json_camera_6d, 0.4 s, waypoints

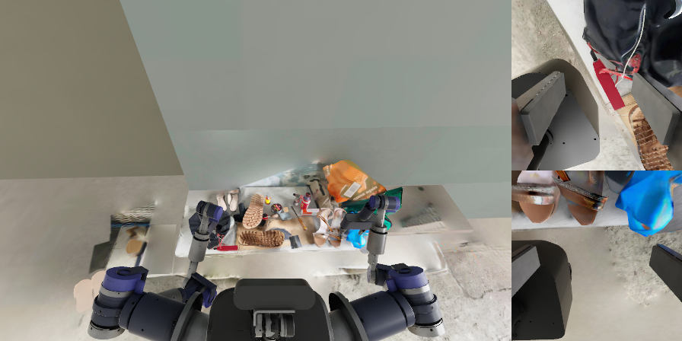R 509 334 1203, 0 64 77, 100 1 -1, 90. L -241 358 1224, 0 64 77, 41 -70 58, 52. Camera 1339, 1 -65 -76
{"right": {"position": [0.509, 0.334, 1.203], "rotation": [0.009, -0.765, 0.644, 1.000, 0.008, -0.005], "gripper": 0.090}, "left": {"position": [-0.241, 0.358, 1.224], "rotation": [-0.911, -0.319, 0.261, 0.412, -0.699, 0.585], "gripper": 0.052}}

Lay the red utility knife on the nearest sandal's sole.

{"right": {"position": [0.509, 0.334, 1.203], "rotation": [0.008, -0.766, 0.643, 1.000, 0.007, -0.004], "gripper": 0.090}, "left": {"position": [-0.166, 0.384, 1.253], "rotation": [-1.000, 0.003, -0.014, -0.011, -0.767, 0.641], "gripper": 0.051}}
